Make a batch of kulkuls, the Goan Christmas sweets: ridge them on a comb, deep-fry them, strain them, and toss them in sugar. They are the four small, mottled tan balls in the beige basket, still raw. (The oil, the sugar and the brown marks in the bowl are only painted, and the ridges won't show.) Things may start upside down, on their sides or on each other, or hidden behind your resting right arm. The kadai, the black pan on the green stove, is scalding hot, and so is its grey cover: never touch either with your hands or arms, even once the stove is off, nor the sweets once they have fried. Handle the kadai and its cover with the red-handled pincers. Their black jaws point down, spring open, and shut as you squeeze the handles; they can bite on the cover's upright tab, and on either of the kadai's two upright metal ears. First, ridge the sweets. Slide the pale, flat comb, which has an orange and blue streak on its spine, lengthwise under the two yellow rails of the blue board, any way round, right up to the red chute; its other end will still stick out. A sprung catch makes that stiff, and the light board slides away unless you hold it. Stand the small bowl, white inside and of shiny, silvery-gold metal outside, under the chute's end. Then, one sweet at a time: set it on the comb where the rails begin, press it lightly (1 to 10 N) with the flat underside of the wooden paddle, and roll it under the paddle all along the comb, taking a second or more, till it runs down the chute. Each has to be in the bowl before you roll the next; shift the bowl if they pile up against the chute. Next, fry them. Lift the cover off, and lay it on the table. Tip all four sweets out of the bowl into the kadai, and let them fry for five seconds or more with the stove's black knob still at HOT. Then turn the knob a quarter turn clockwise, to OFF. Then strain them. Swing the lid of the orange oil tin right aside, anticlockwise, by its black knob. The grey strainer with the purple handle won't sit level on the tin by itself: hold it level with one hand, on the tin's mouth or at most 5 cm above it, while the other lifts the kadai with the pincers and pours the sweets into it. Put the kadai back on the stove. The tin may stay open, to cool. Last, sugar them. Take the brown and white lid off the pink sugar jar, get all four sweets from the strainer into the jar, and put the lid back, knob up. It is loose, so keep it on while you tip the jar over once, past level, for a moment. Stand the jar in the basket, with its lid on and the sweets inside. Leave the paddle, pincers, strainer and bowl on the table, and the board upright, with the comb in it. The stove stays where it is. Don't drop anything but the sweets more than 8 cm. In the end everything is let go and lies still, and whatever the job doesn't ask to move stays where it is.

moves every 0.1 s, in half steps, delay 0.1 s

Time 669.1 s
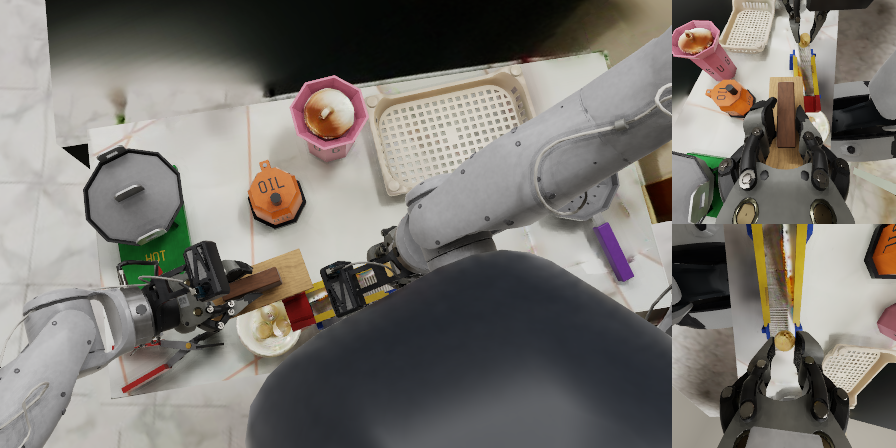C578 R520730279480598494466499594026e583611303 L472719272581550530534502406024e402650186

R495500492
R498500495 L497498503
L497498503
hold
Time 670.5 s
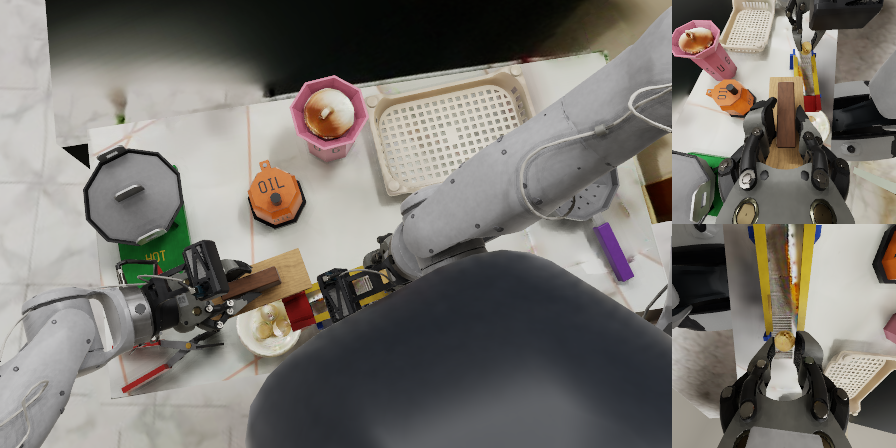C578 R518734277480598493466500594026e580614304 L472719272581550530534502406024e401649187

R501508503
R501502503501500498514
R501502503501500498514
R499500502500500500510
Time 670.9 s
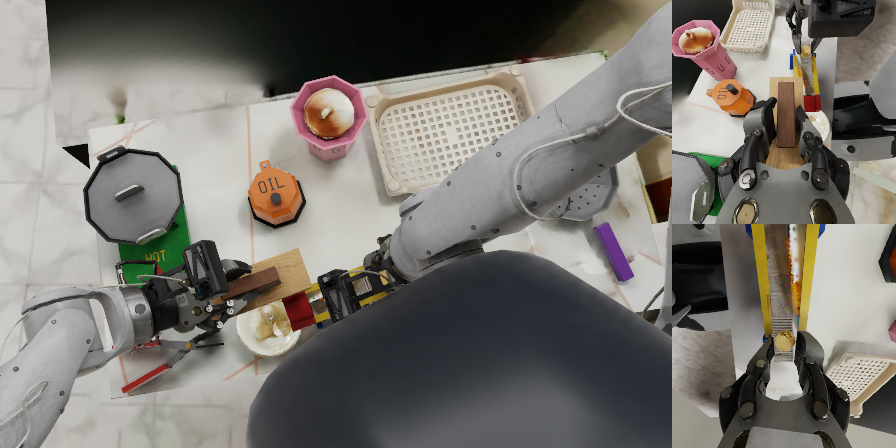C578 R519736277481598493466500594033e579615304 L472719272581550530534502406024e401649187

hold
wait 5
R499498502
R499496502
R503472503 L521498501e497492508
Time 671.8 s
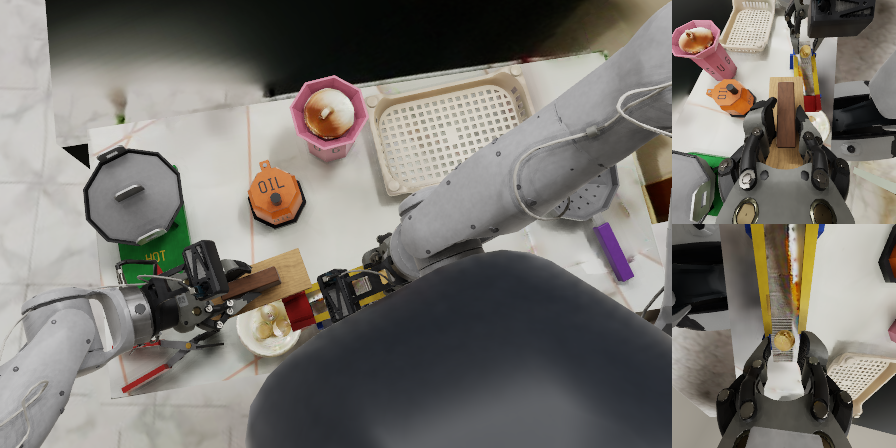C578 R519736277481598493466500594038e580615304 L472719272581550530534502406024e401649187

R507448505499502502500 L542496501e499494515
R516444521495510509500 L562492499
R526450533490516511500 L570492500
R539460546489522513500 L572492501
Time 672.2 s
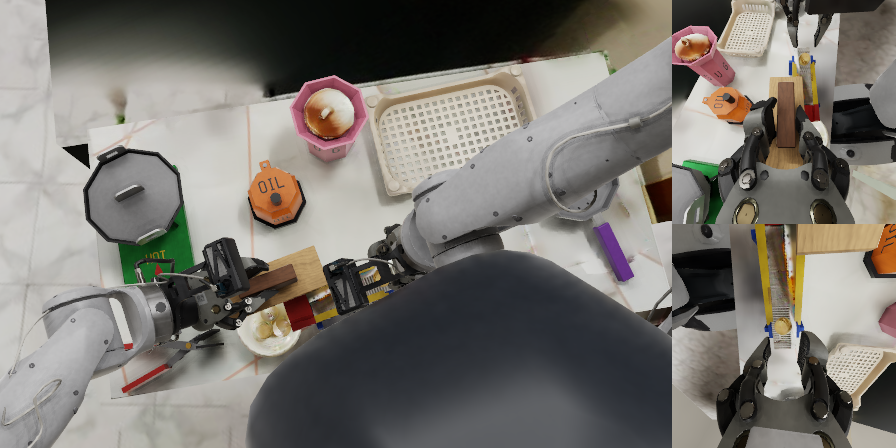C578 R521727279477597491469502595038e589610301 L480718273580551531535502406024e401649189

R542466549490524516500e621506465 L573492499
R545472551494524517505e625518456 L573494497
R546472549496524518505 L573494497
R547472547498524518500 L573494497
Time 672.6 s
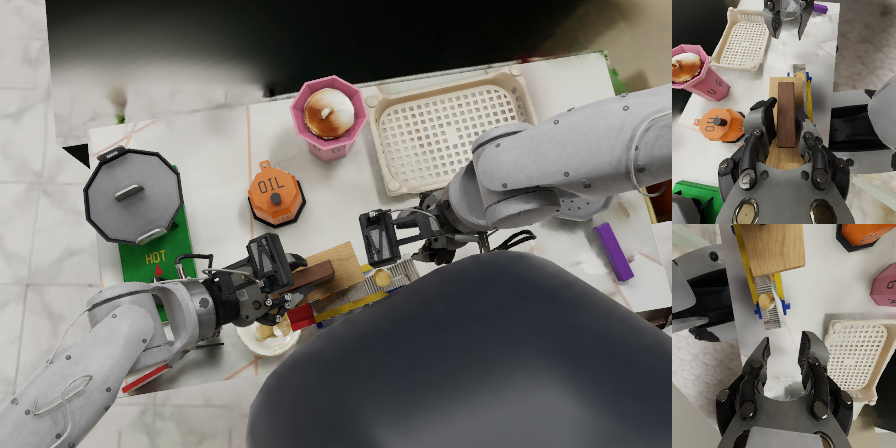C578 R530720289466593489483505598041e612611294 L493717274580551531535502406024e403652194

R544472548499522519500 L573492497e516530521
R543470546499522521500 L573492497e520534522
R542470549501524522500 L572490501
R539470550503524522500 L572490501
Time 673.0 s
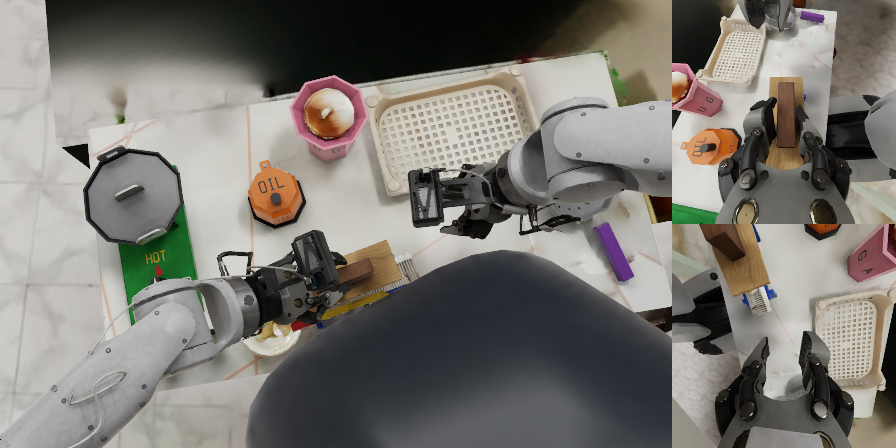C578 R540715298454588494496505600043e632617280 L506716275580551531535502406024e406657199

R535466551504522525500e520452452 L573490499
R546466555507522522500e497406467 L572492496
R561476554507520511500 L572492496
R549482541505514510500 L563494497
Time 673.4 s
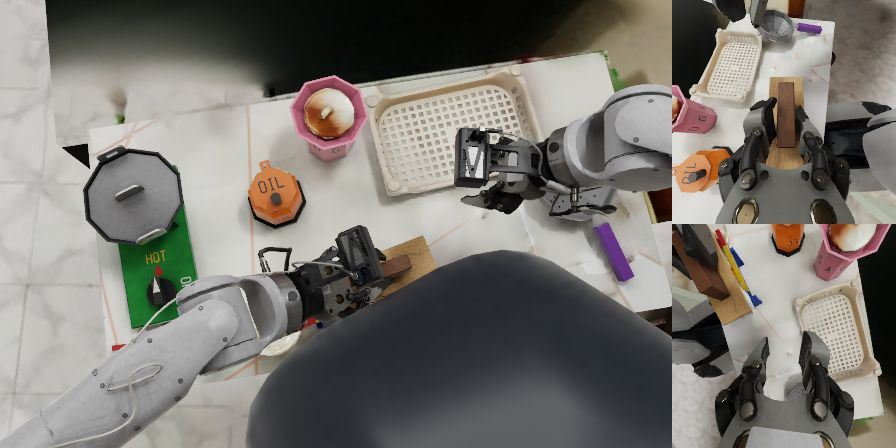C578 R547709307439579503510504599043e639613269 L520714276580551531535502406024e411661206

R541486534507512511500 L555492496e525528518
R533490525505510508500 L542496496e522526510
R529492521504510506500 L536494500
R523494519502508505500 L529496502
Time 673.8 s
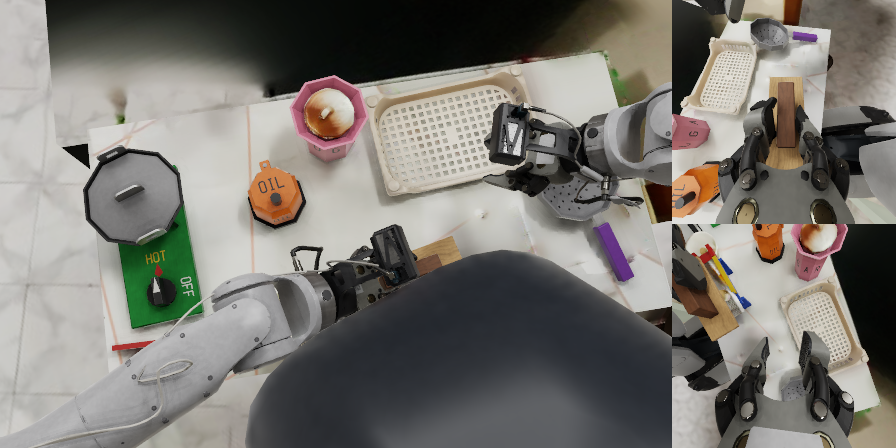C578 R554706313433573511518502598043e639606265 L529714275581551530534501406024e415666210

R520496516502506505500 L525496501
R515496512502504505500 L522498499
R514496507503504503500 L520498499
R514496509 L518498498
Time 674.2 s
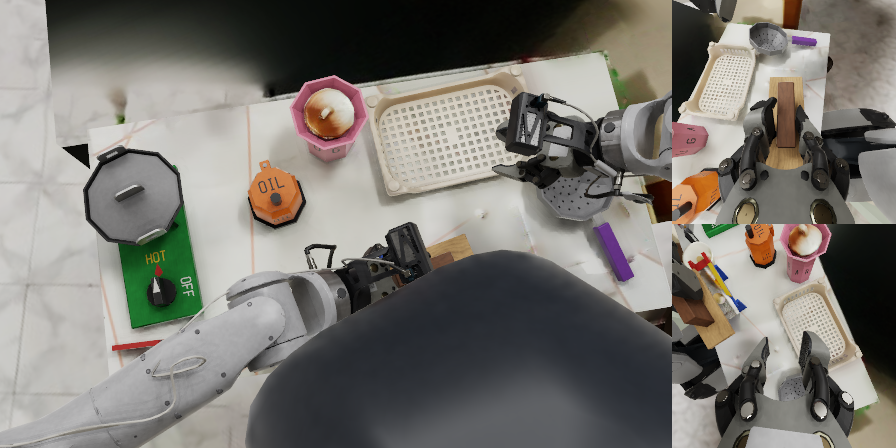C578 R557705316430570515522501598043e639605263 L533713276581550530534502406024e418667212

R514498509501504503500 L518498498
R509498505 L511500498
R509500505502502501500 L511500498
R508496507503502503500 L515500499
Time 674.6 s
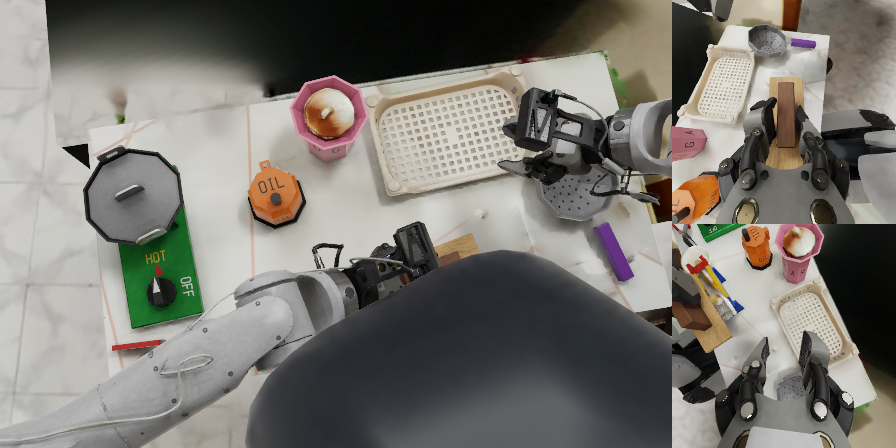C578 R559704317429568517524500597043e639604263 L535713276581550530534502406024e419668214

R509498505 L513498498
R506502502 L508498496
L503500497
L503500497
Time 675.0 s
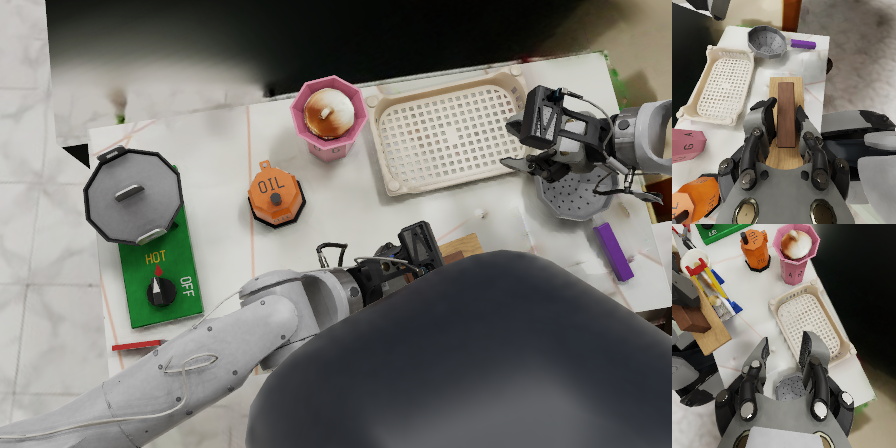C578 R560703318428567519525500597043e639604262 L536713276581550530534502406024e420669214

L503500497
L503500497
L505500498
L503498497
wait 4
L501518520
L503536537503498499490
L500546534
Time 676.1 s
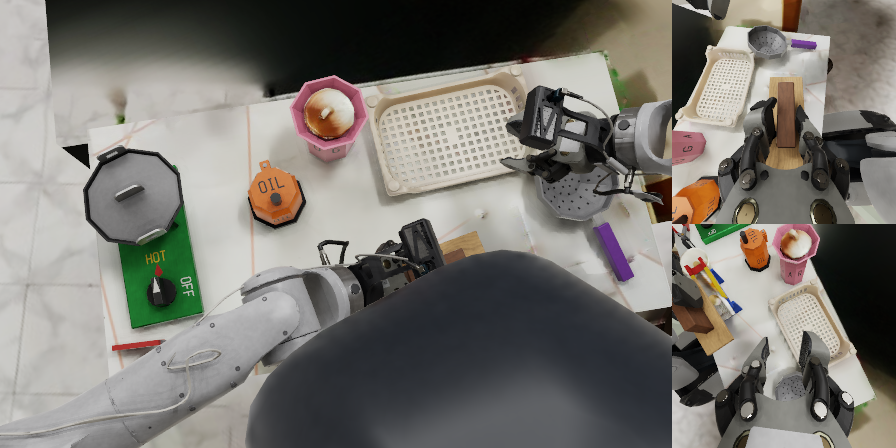C578 R560704318428567519525499597043e639604262 L537715279581550531534502406024e421669215

L498548518
L495538509
L494528500
L478514490
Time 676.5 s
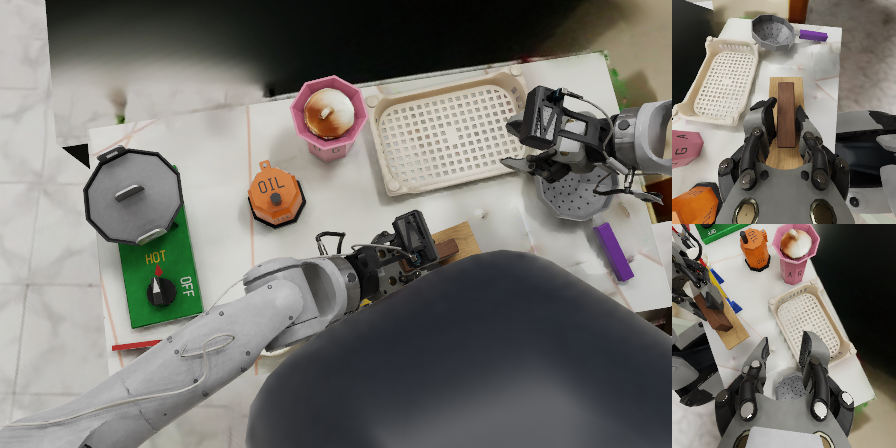C578 R560704318428567519525499597043e639604262 L536723282581549532535503406024e423671215

L459506483
L443506481
L439506480e468492454
L437506479e468492452
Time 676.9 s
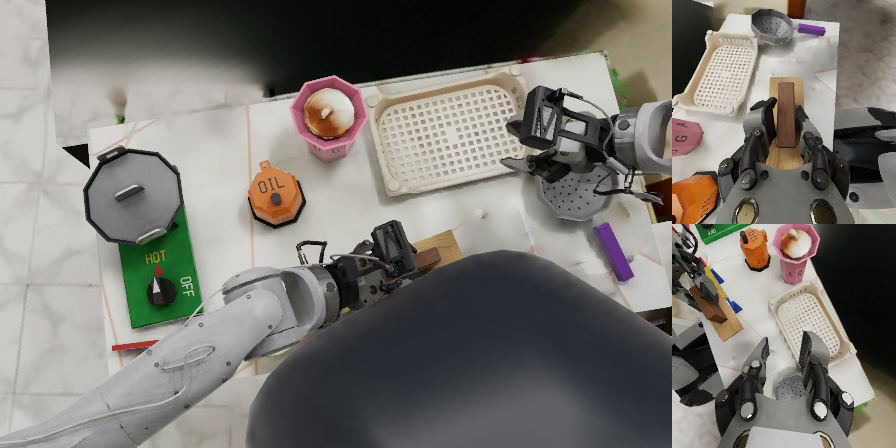C578 R560704318428567519525499597043e639604262 L528724279582549531534502406024e419670210

L437504481
L437506479
L437506479
L435506480
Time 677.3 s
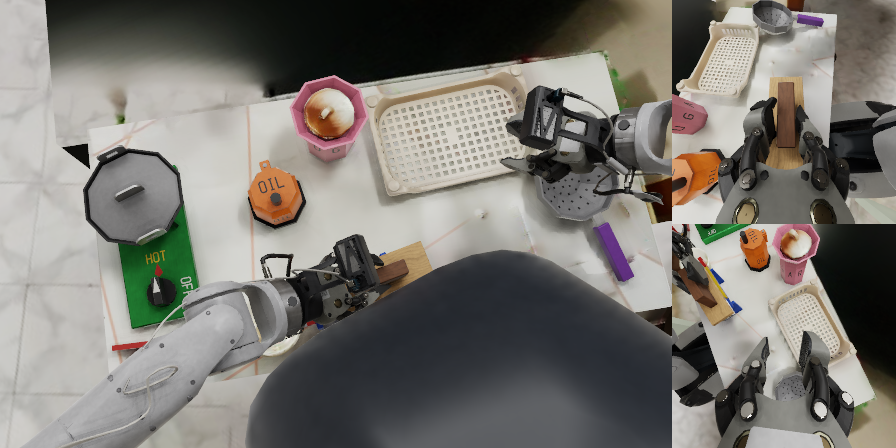C578 R560704318428567519525499597043e639604262 L516724275582549531534502406024e412666202

L435506480
L435506480
L437504481e482484455
L437506481e485486454
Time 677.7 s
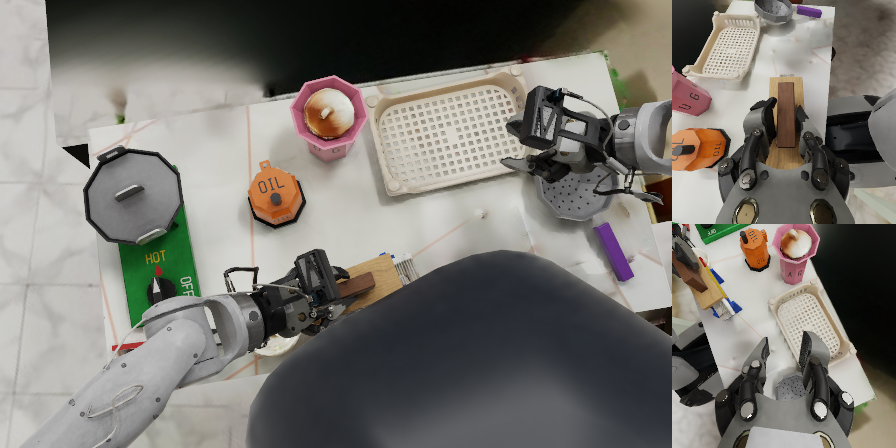C578 R560704318428567519525499597043e639604262 L504724270582549531534503406024e407662194

L437506479
L435506479
L435508480
L435508480
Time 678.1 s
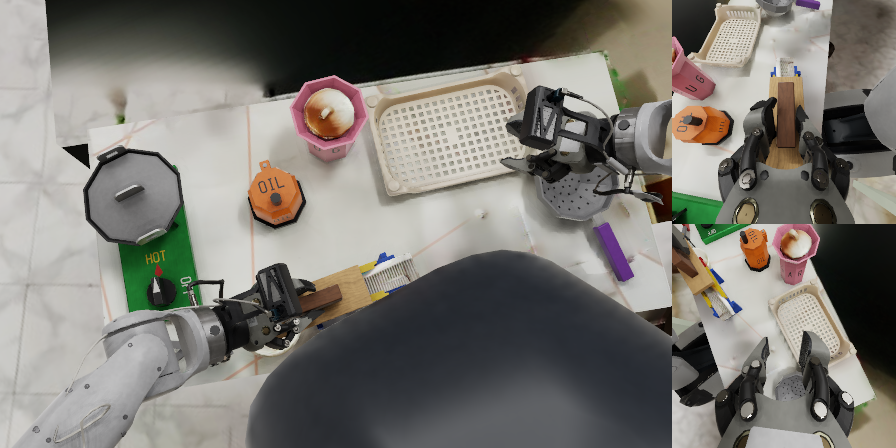C578 R560704318428567519525499597043e639604262 L493724266582549531534503406024e404658186

L435508480
L435508480
L435508479
L433510480
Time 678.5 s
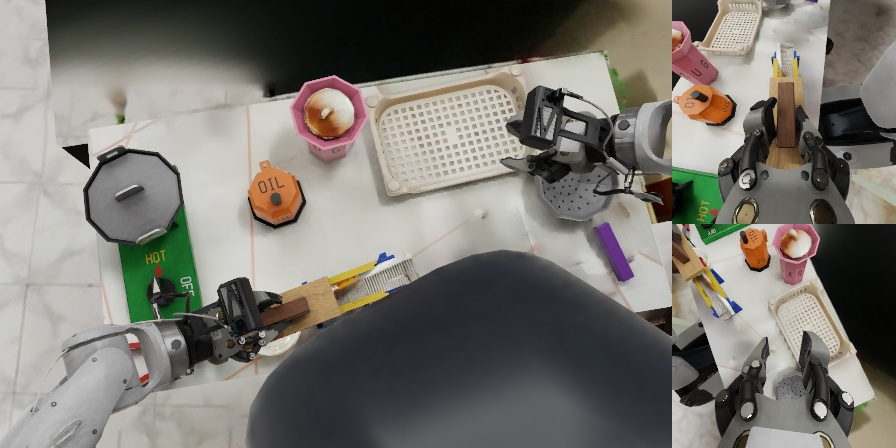C578 R560704318428567519525499597043e639604262 L481724262582548531534502406024e402653180

L433512480
L450488490
L467464503
L489464530
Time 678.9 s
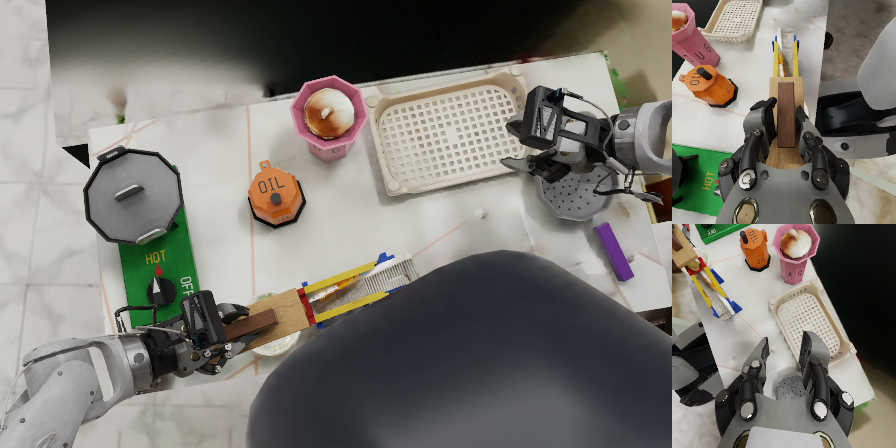C578 R560704318428567519525499597043e639604262 L470723258581550531534502406024e401649176

L503482544
L510492542
L507494528
L504496525
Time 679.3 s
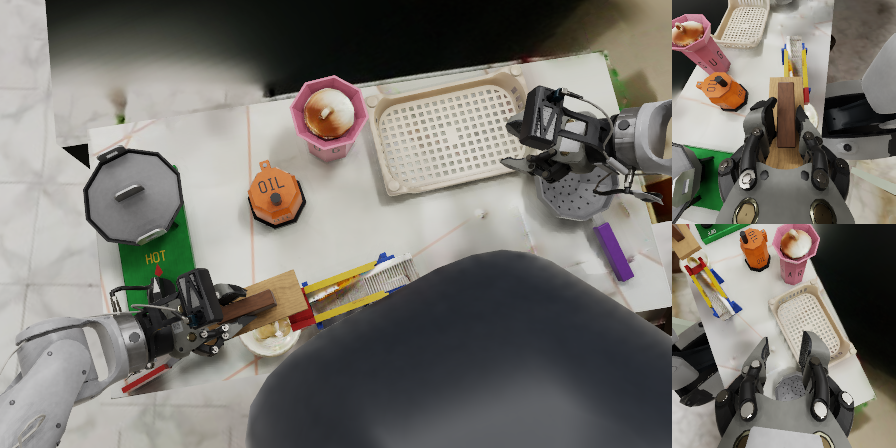C578 R560704318428567519525499597043e639604262 L470720265581550531535502406024e401649179

L504496523
L505494521
L502494518
L502496518
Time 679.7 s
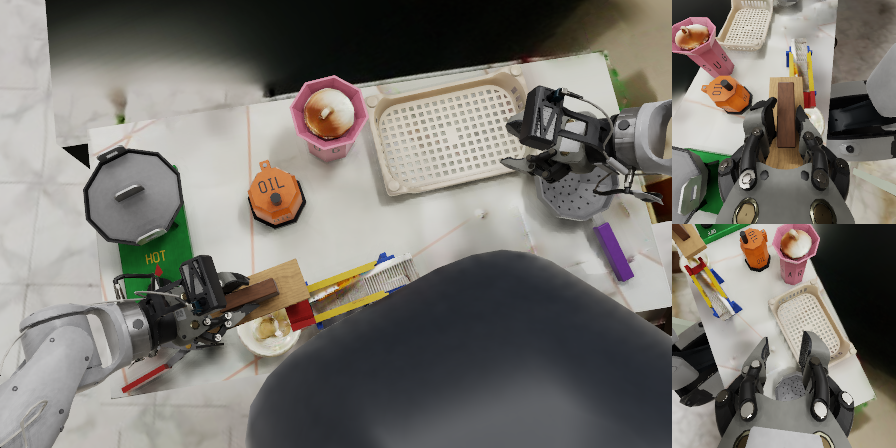C578 R560704318428567519525499597043e639604262 L471719269581550531535502406024e402651182

L502496518e498492523
L503496516e498490523
L502496513
L501496509
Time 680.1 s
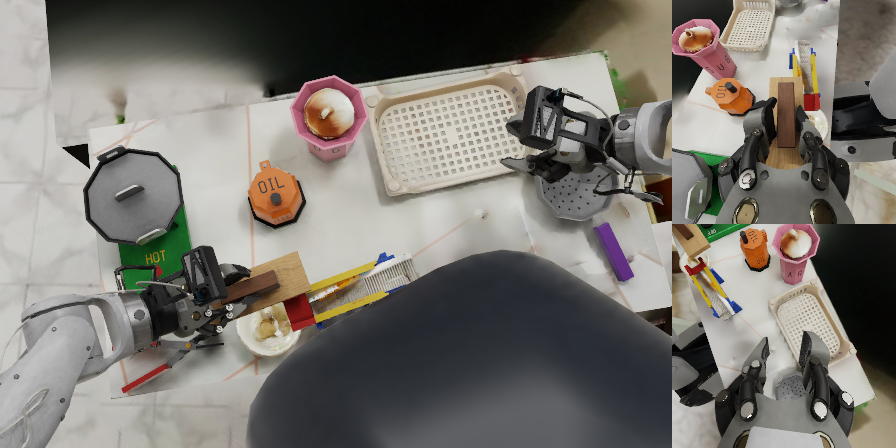C578 R560704318428567519525499597043e639604262 L472719271581550531535502406024e401650185

L501498504
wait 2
L482480508503492491490
L465460515507482481490
L449458522505472481490
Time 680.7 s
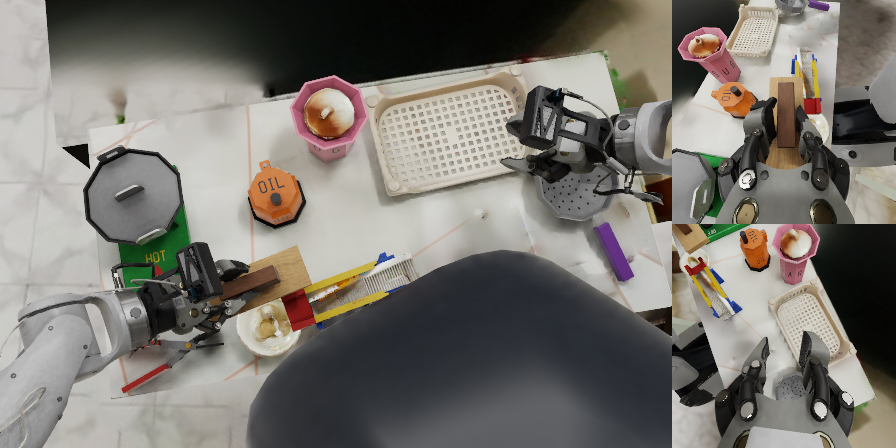C578 R560704318428567519525499597043e639604262 L470716273582545535538502408024e401649184

L449460522503468480490
L458468523502466484490
L466478524500464489490
L474486525496462492490
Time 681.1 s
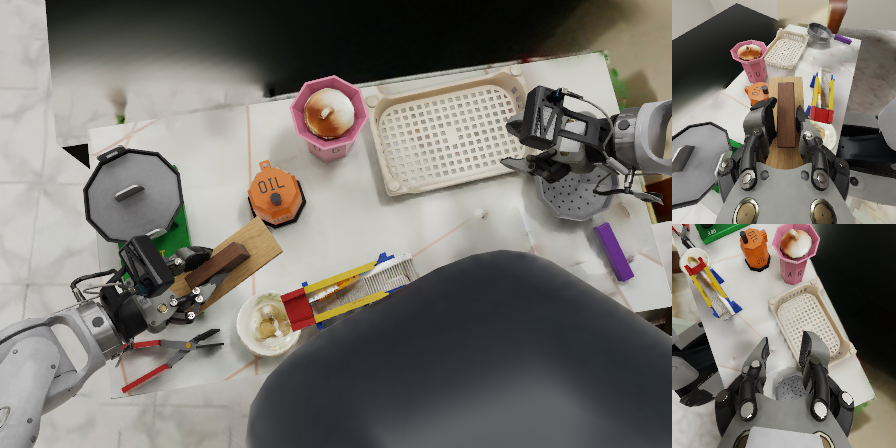C578 R560704318428567519525499597043e639604262 L461708279576533556559498420024e401646177

L477490523494462493490
L481496523493464495490
L485498524492464497490
L487504525492464497490
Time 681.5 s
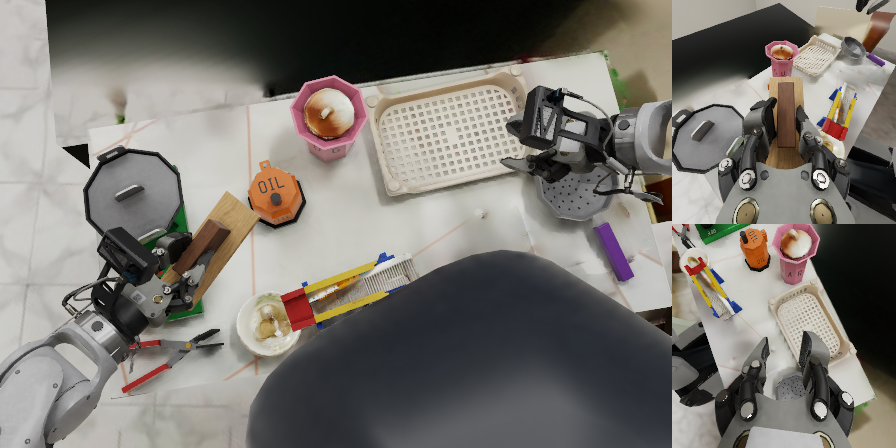C578 R560704318428567519525499597043e639604262 L456707285558534574580493440024e401645173

L489510524492464497490
L494526523491464501490
L502536524491466501490
L509552522492470504490
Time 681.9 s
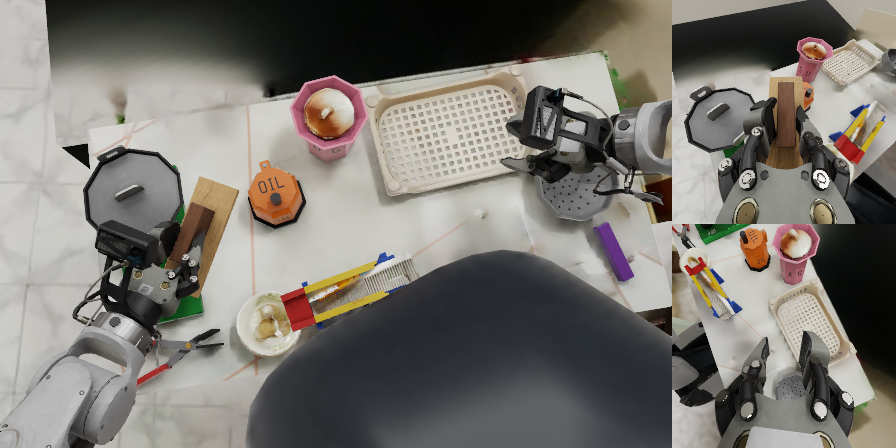C578 R560704318428567519525499597043e639604262 L452711291535538586594491466024e401648173

L513564517493474508490
L515570516491476507490e523566530
L513570517491476507490e530570530
L510568519493474506490
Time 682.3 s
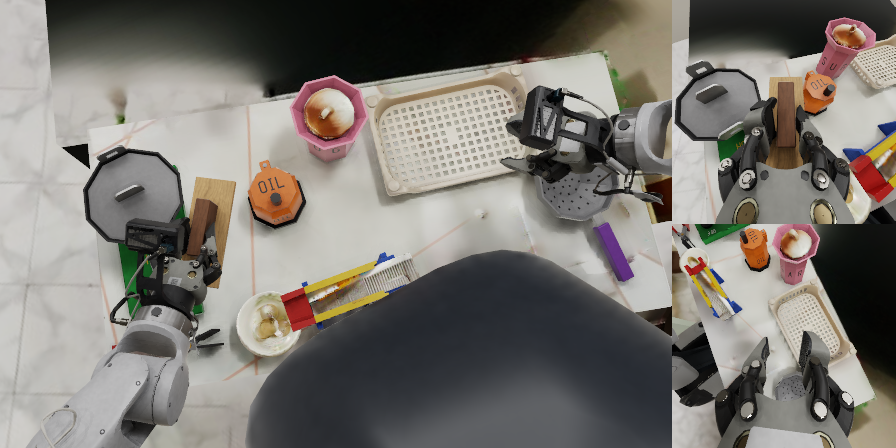C578 R560704318428567519525499597043e639604262 L452724295513545588599496487024e405658180

L510564519493476506490
L511542510494486504490
L510534508497492503490
L502536507499492504490
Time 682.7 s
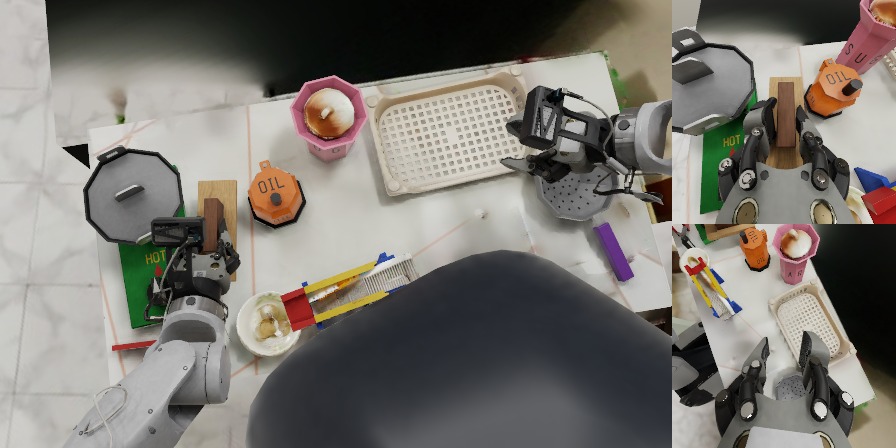C578 R560704318428567519525499597043e639604262 L453734298498549587600500502024e410668186

L504538506497492503490
L503526503497494501490
L503520503
L499520502
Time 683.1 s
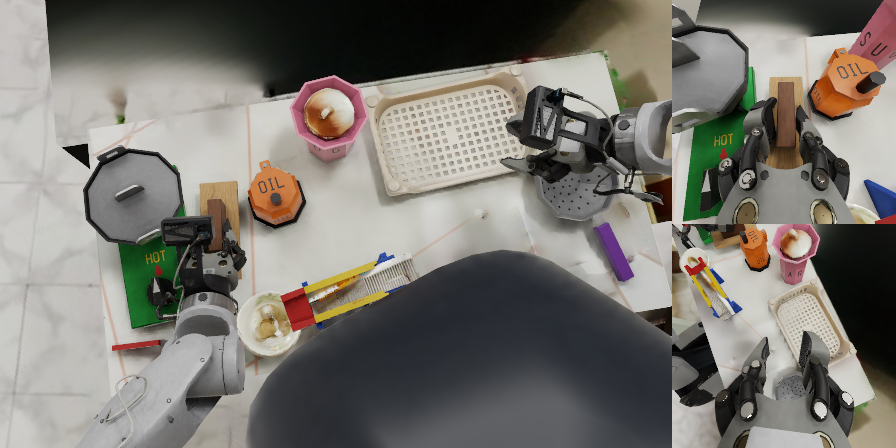C578 R560704318428567519525499597043e639604262 L454741299494550586600501507024e414673188

L502518501e514518492
L502514501e514518492
L500514500
L499514502
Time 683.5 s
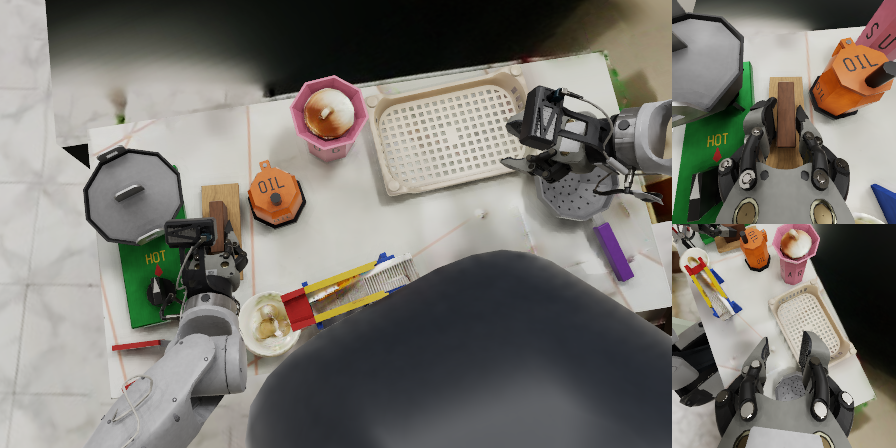C578 R560704318428567519525499597043e639604262 L454744299493550586600501507024e416675188

L501512503501498503490
L502506501
L504502501500500500526
L502500501500502500526
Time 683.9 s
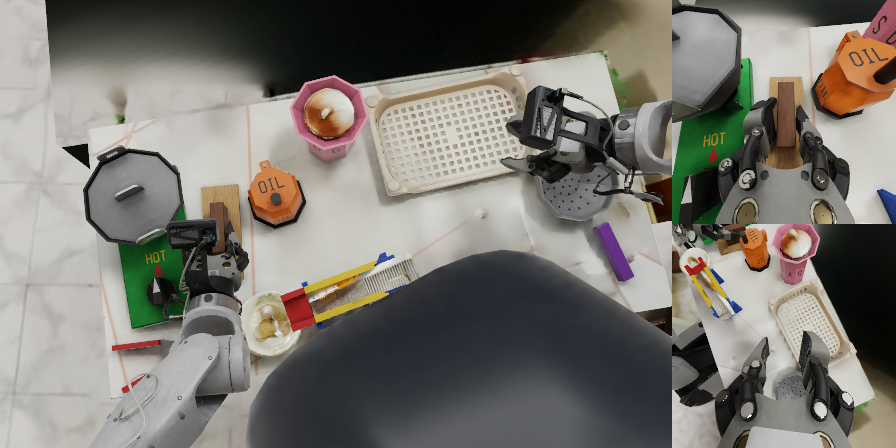C578 R560704318428567519525499597043e639604262 L454746299492550586600502508025e417676188

L500500500500502500521
L497500501500500500505
hold
hold
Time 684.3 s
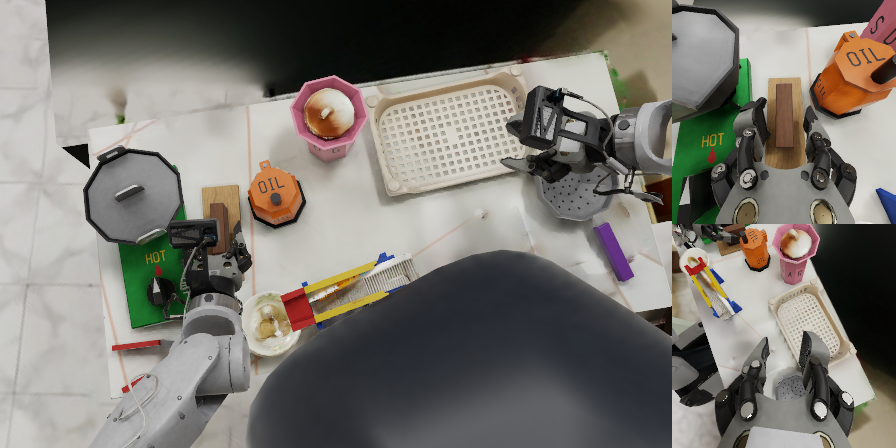C578 R560704318428567519525499597043e639604262 L454746299493550586600502507048e416676188

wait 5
L501480485
L501458473
L502450465500504500500
L500450460499506502500
L484470450495518507510
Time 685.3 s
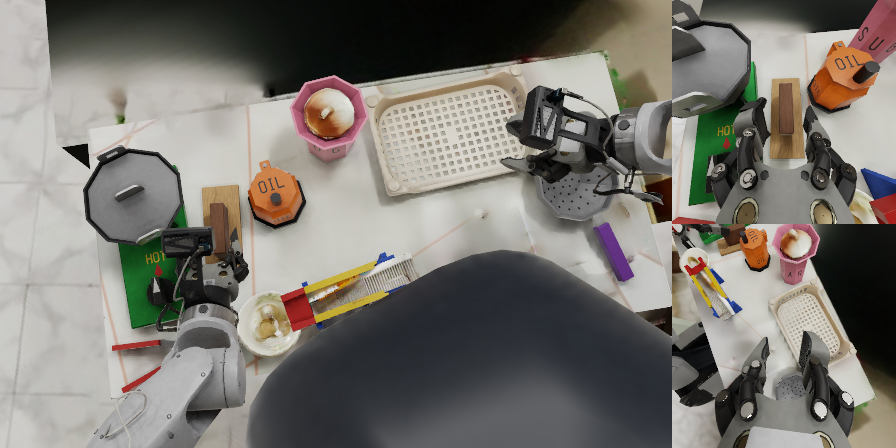C578 R560704318428567519525499597043e639604262 L454738294493550586600502506048e412671183

L476488442493530508510e465442445
L461500439491532512513e470438442
L462502439492532510508
L461502443491532507510
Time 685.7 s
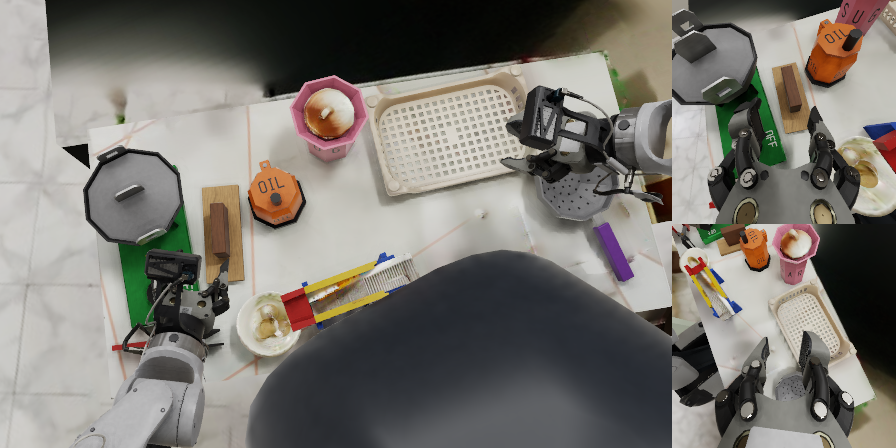C578 R560704318428567519525499597043e639604262 L449736283509555583599507484062e406660173

L462500448493534506506
L458500451494534504508
L456502450495534502505
L457500454495534502507
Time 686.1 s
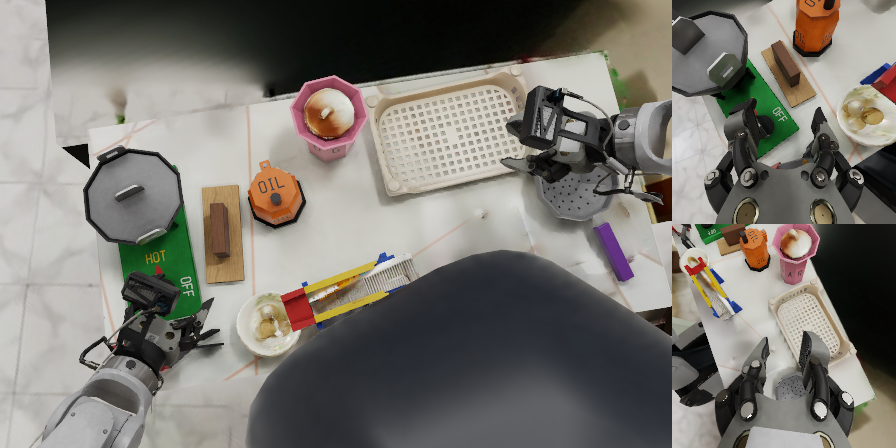C578 R560704318428567519525499597043e639604262 L443736271529559575591508458072e403648166

L457502454495532502505
L458502457496534501507
L459506455496534501505
L458508459497534501506
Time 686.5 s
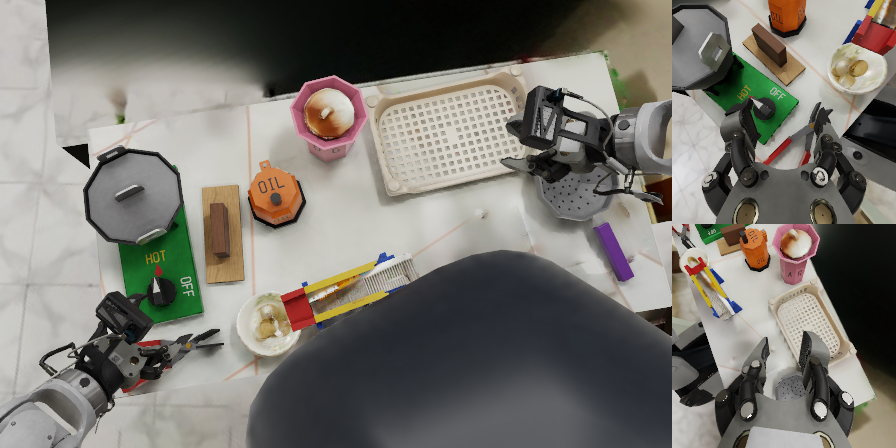C578 R560704318428567519525499597043e639604262 L436736262549561563576506435079e402643164

L459510460496534499500
L462514465497534497500
L467516467499534497500
L481512482500518500500
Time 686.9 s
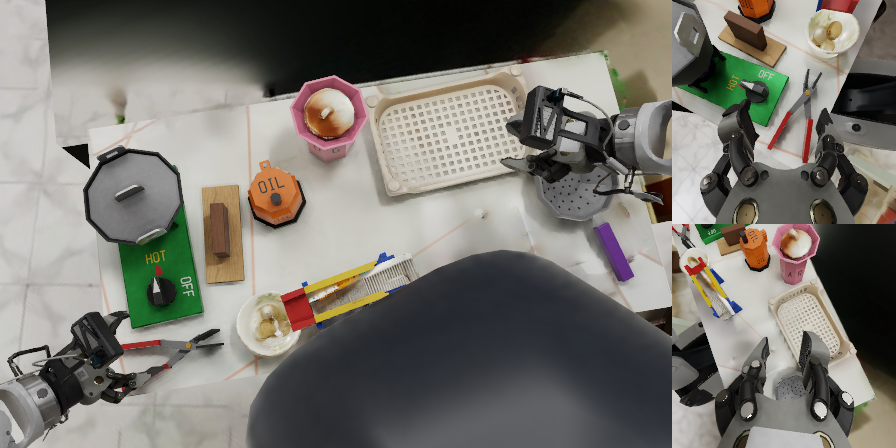C578 R560704318428567519525499597043e639604262 L429738253564561546556503417084e401644167

L484510486499516497500
L486510480499522496500
L481514482499520497500
L490510488499512497500
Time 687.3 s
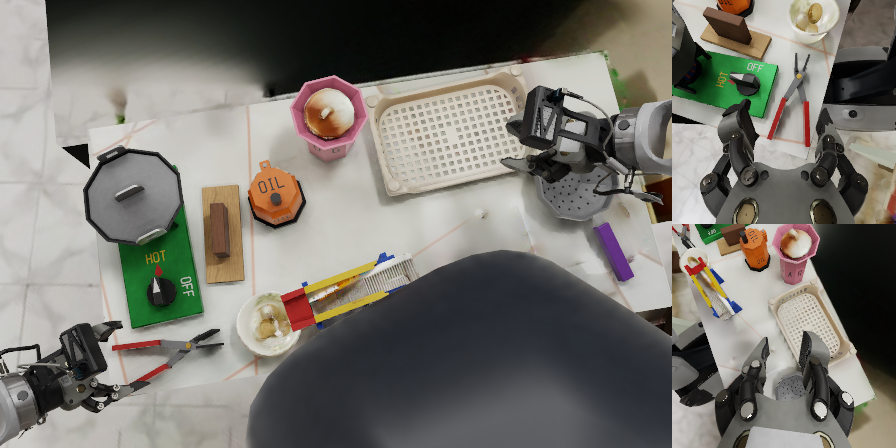C578 R560704318428567519525499597043e639604262 L425739248572560536544502410084e401647172

L492508493501510498500
L493508491501512498500
L493508491499512497500
L493508491499510497500
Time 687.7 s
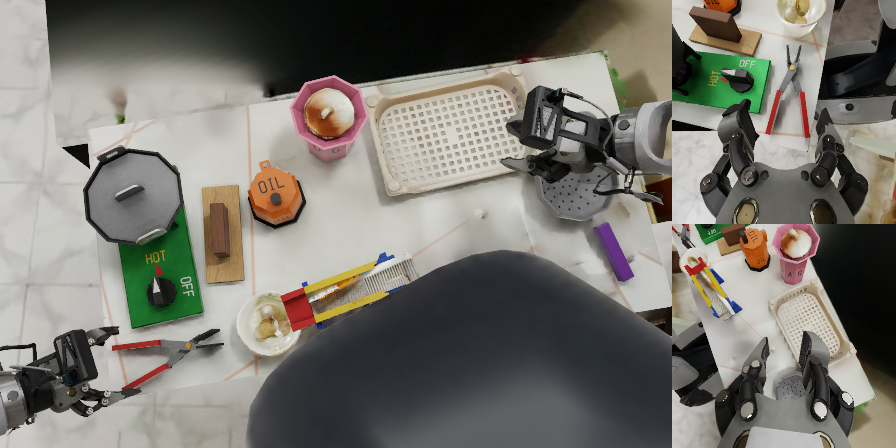C578 R560704318428567519525499597043e639604262 L423741246575558530536502407084e402650176

L495508492500510500500
L495508492500510500500
L498506495501506498500
L498504499e498496516
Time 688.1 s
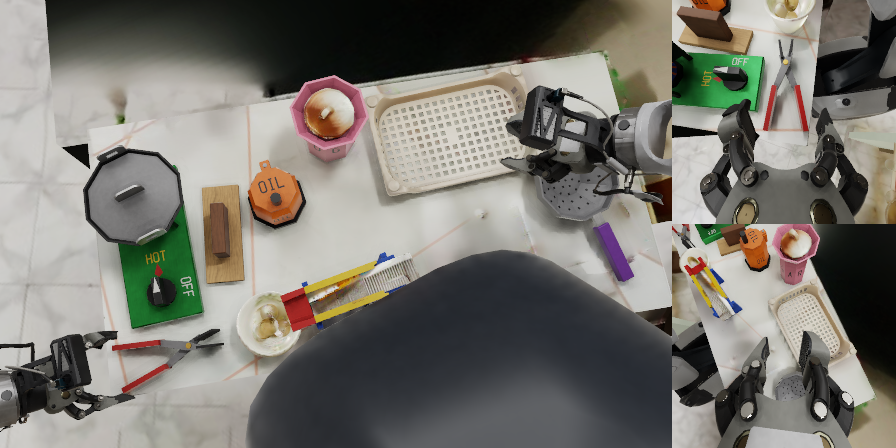C578 R560704318428567519525499597043e639604262 L421742244578558525530501405084e402651179

Le498494512
hold
L504502499
L504502499
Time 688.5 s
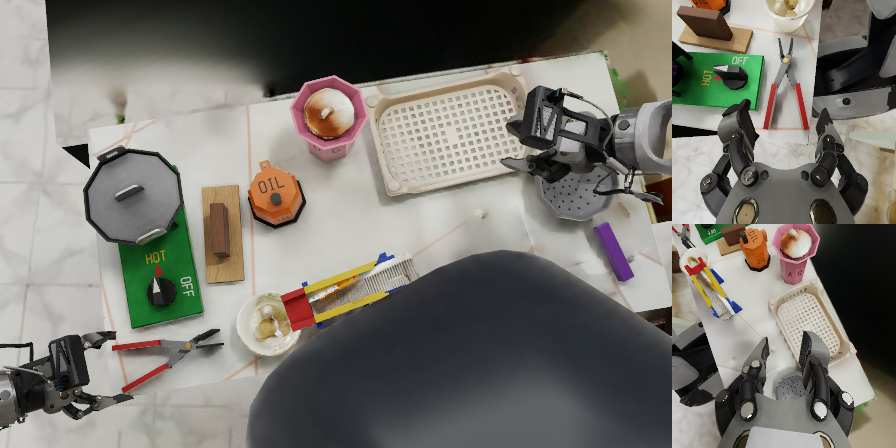C578 R560704318428567519525499597043e639604262 L421742244578557525530501404084e402651181

L504502499
L504502499
L504502499
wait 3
L512520502
L522538504
L528546504
L526546505
L514528503498500499474
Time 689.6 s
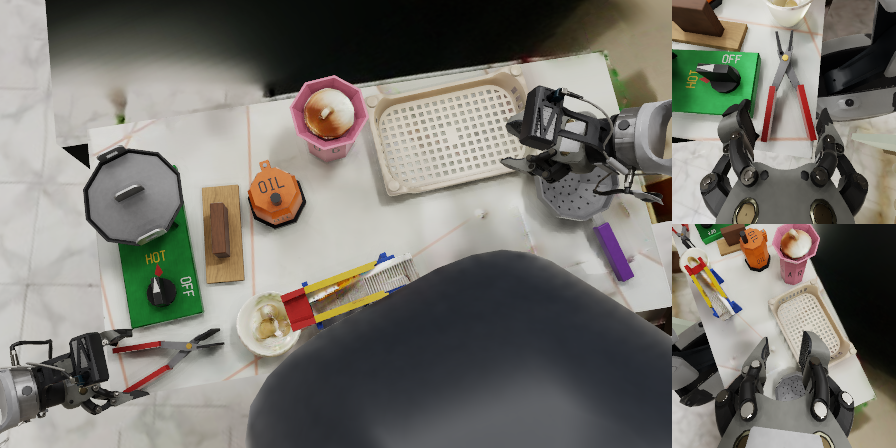C578 R560704318428567519525499597043e639604262 L425749246578557525529502404084e403654183

L503512499497502501473
L498510493497502503481
L499510491497502503494
L497510490
